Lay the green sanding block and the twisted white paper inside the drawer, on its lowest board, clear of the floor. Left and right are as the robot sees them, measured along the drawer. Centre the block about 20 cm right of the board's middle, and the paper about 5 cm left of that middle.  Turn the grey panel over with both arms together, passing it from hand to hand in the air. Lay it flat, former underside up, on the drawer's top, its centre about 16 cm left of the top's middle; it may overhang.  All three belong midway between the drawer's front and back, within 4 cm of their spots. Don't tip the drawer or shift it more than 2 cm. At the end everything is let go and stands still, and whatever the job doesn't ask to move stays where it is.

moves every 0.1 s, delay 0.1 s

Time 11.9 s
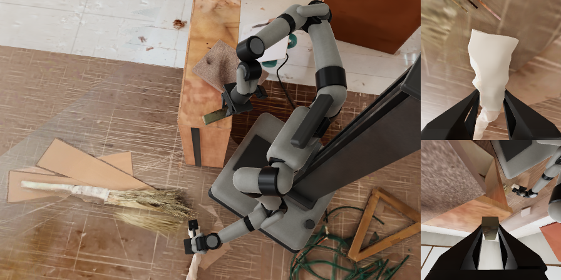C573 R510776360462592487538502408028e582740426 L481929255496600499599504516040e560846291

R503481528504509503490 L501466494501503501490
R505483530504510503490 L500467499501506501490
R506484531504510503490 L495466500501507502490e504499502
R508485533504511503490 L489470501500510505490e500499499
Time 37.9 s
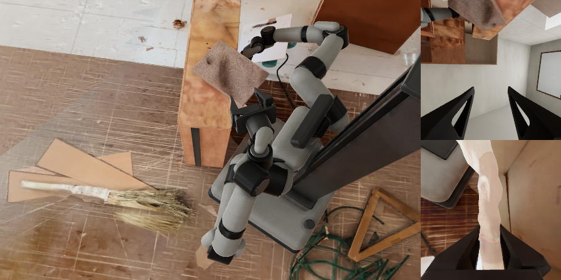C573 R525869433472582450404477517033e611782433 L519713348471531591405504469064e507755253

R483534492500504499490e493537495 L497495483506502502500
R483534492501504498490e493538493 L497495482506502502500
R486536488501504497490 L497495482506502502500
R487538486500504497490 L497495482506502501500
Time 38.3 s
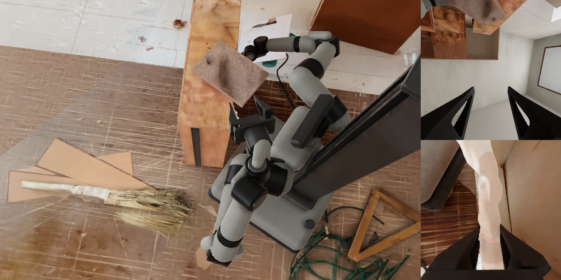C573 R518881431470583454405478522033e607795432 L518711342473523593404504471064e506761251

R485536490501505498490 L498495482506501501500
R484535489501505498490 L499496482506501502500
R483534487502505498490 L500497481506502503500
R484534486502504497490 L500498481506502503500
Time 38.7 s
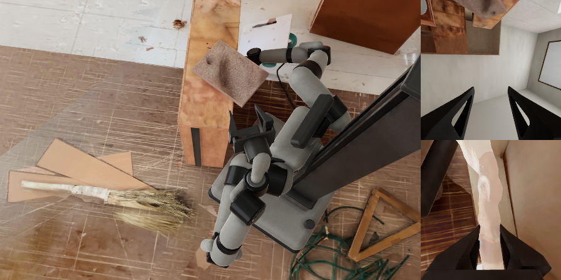C573 R512894428470586458406481528033e602806428 L519709336475516595404503474064e506767251

R483533485502504497490e485531483 L500497481506502502500
R482533486503505497490e484531481 L501498481506502502500
R484533484502505497490 L500498481506502502500
R485534484503504497490 L502499482506502503500
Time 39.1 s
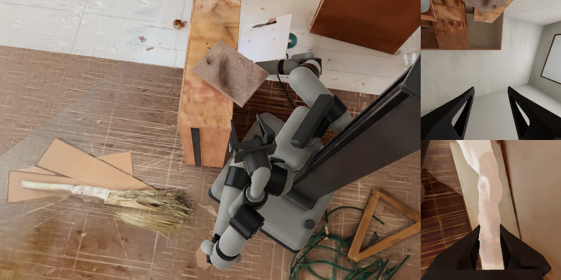C573 R506907424471589464407483533033e596817423 L519708329477507597403502477064e506772250

R486532485503504498490 L502499484505502503500
R487527486502503498490 L503500486504501503500
R490522489502502498490 L502500488503501502500
R494518493 L503500488503501502500
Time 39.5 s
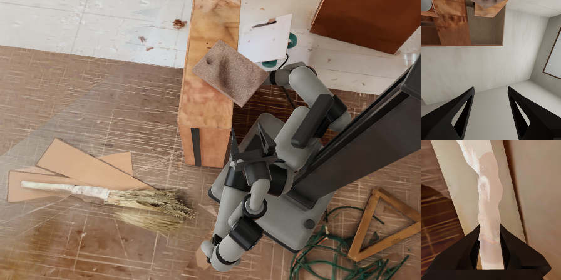C573 R501918420473591469408485537033e588823417 L520708324479501598402501479064e506777250

R496515495 L503500489503502502500
R499514496 L503500491503501502500
R499510498 L502500492502501502500
R499509497 L501500493
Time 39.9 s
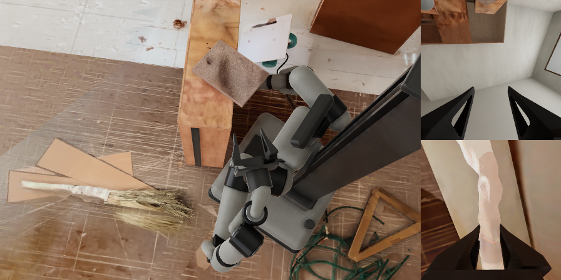C573 R500924418474592471408486538033e584826414 L521708321481498598402500481064e506780250

R499509497 L501500494502501502500
R499509497500501500490 L501500494
R499508497e497507493 L501501494
R500507497 L501501496501500501500
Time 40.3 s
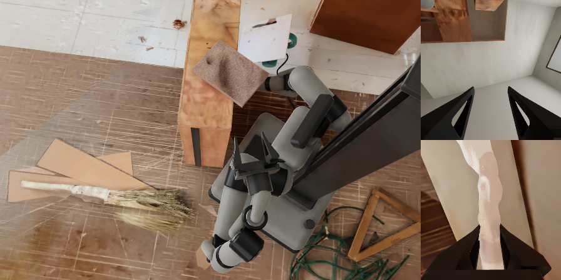C573 R499927418473592471409485538033e582827412 L522708319482495598402499482064e506781251

R502505496 L500501497e495502504
R502503496 L499501498e495502504
R501502497
R501502497 L502501500
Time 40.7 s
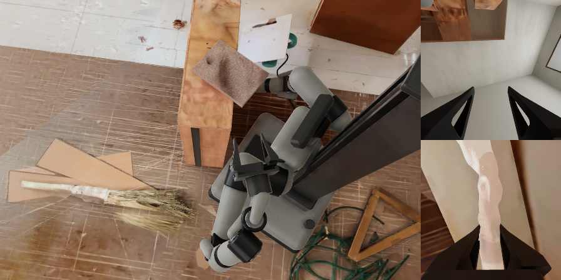C573 R499928418473592471409485539033e582828411 L521708318482494598402499481064e505782251

R501502497
R501501499
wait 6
R500499500500500500530
R500497500500500500530
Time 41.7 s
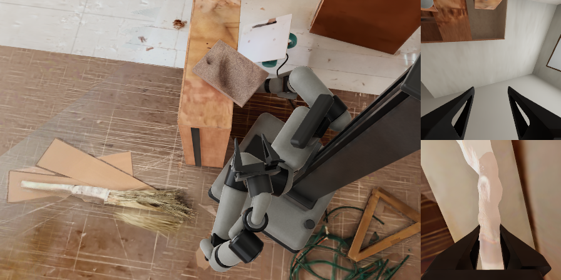C573 R499928417473592471409485539034e582828411 L522708318481493598402498481064e505782251

R502490504500500500527
R504483507500500500507
R508473511499501500500
R510466511498502501500
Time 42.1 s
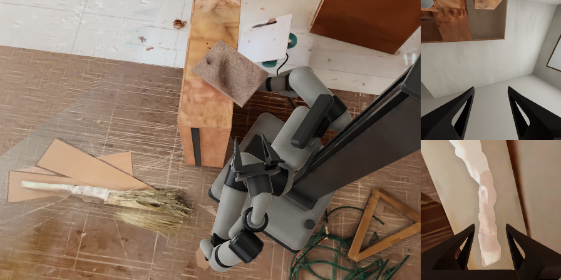C573 R499923418472591470409485538061e585827413 L522708318481493598402498481064e505782252

R507468505492503504500
R505475500488504506500
R503481495485505508500
R501481491484505509500e515506495
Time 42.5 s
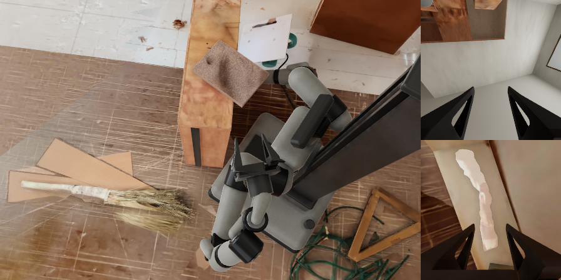C573 R500911418465585460412484544061e593824417 L522708318481493598402498481064e505782252

R499481490484505510500e514508493
R500481489483505509500
R502482489483505509500
R501481493484505509500
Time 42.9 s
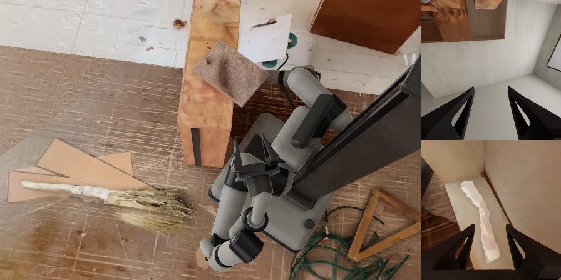C573 R499903414451567445417483553061e598826415 L522708318481493598402498481064e505782252

R503481496485505509500
R503480495484505510500
R504480497485506510500
R504480498485506510500
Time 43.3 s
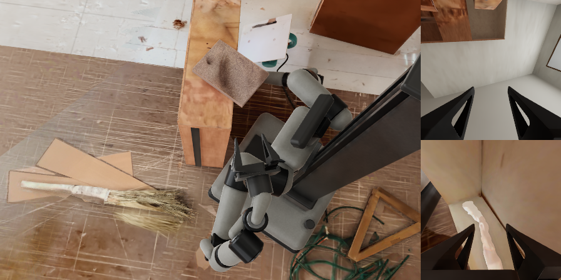C573 R499894411438546436423484562061e601828412 L522708318481493598402498481064e505782252

R504477499486506511500e510510487
R505477502486506512500e510510486
R505474501486506514500
R504473500486506514500
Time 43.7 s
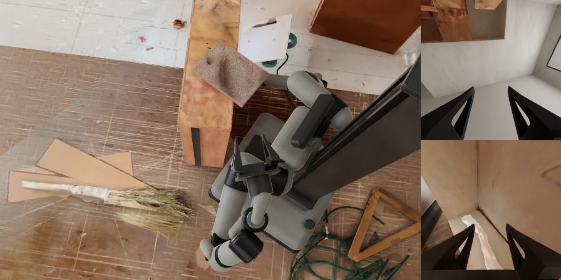C573 R501885411428523435431485571061e605832408 L522708318481493598402498481064e505782252

R506472507488507514500
R507470508489507515500
R509468508491506516500
R510466508492506517500
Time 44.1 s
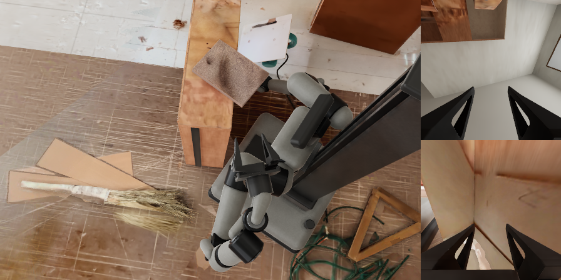C573 R503874413420497440441484579061e607834404 L522708318481493598402498481064e505782252

R511463510494506518500
R512462511494506519500
R515461511496506519500e505508485
R516460511498506519500e505508484
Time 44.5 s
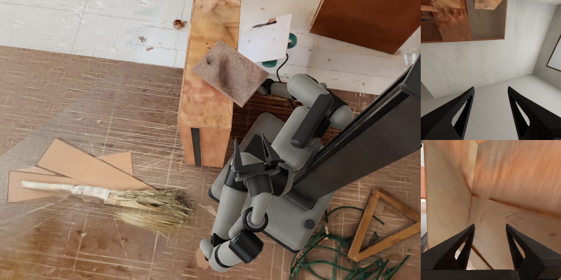C573 R508860417420472447452477585061e610836400 L522708318481493598402498481064e505782252

R518460511499506519500
R520460511500506519500
R522459511503506518500
R522458510505506518500
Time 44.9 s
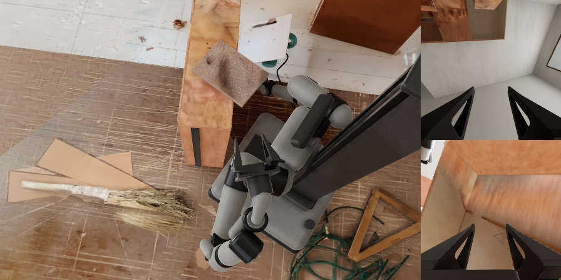C573 R516844422426452453466466588061e612838395 L522708318481493598402498481064e505782252

R523457510507506517500
R524457510508506516500
R523456510511506515500
R522456509513505513500e510489516
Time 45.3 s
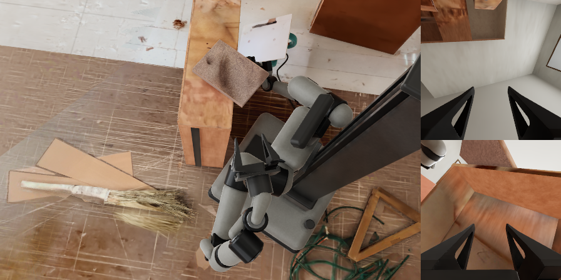C573 R525827426435440453484450585061e614838395 L522708318481493598402498481064e505782252

R519455508515503510500e512485521
R515456507517502507500
R512458505519502505500
R510461501519501504500
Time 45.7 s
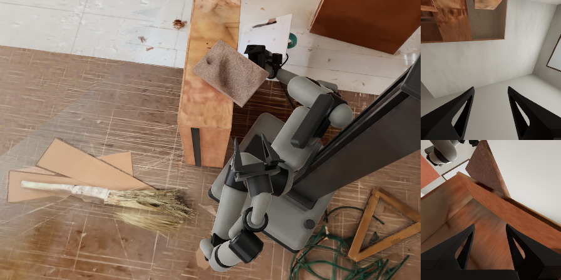C573 R532811428439444444496432573061e618834400 L522708318481493598402498481064e505782252

R508464498520500503500
R506467496520500502500
R505470494520499501500
R504473491520499501500e507478522
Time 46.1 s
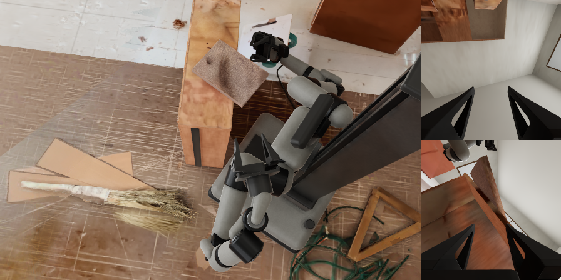C573 R536798428440458432500415553061e620828406 L522708318481493598402498481064e505782252

R503476490520499500500e508476522
R503477490520499500500
R503479489520498500500
R503481488521498500500
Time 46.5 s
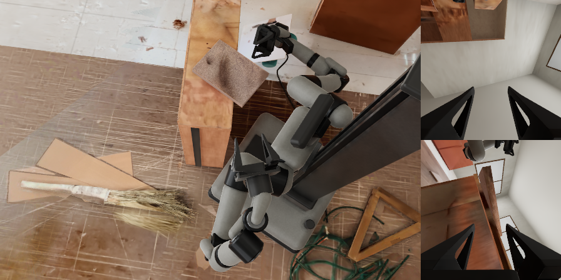C573 R538789425440478423500404528061e623821413 L522708318481493598402498481064e505782252

R504483489520499500500
R504484489519499500500e507474515
R501491492512499499500e506480511
R499496495504498499500
